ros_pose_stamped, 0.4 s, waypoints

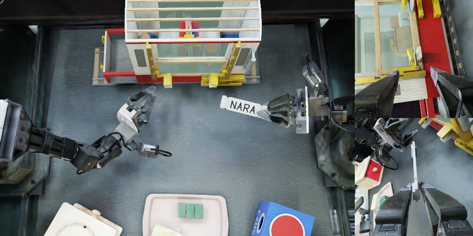R 84 -193 166, 11 94 -32, 71 -30 -64, 9. L 152 78 121, 74 -66 -8, -6 6 -100, 48. Camera -147 20 976, 26 -1 -96, -2 -100 0
right_pose: {position: {x: 0.0840, y: -0.1929, z: 0.1661}, orientation: {x: -0.762, y: -0.282, z: -0.266, w: 0.519}}
right_gripper: {position: 0.0092}
left_pose: {position: {x: 0.1524, y: 0.0778, z: 0.1214}, orientation: {x: -0.299, y: 0.672, z: -0.617, w: 0.279}}
left_gripper: {position: 0.0477}

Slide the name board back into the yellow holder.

right_pose: {position: {x: 0.1432, y: -0.2595, z: 0.1114}, orientation: {x: -0.659, y: -0.469, z: -0.365, w: 0.461}}
right_gripper: {position: 0.0000}
left_pose: {position: {x: 0.1520, y: 0.0779, z: 0.1208}, orientation: {x: -0.297, y: 0.672, z: -0.617, w: 0.281}}
left_gripper: {position: 0.0482}
